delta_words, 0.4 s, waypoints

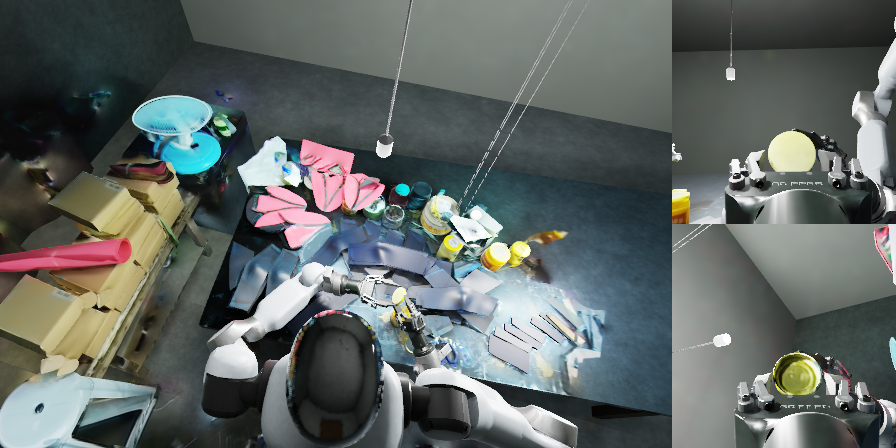R 220 1107 392, -42 -45 79, -42 87 26, 65. L 211 1103 398, 93 -23 -28, -29 2 -96, 65. Camera 1346, 1 86 52, 100 -1 0

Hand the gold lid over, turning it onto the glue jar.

R left 1 open 18 L tipaway 0 close 14
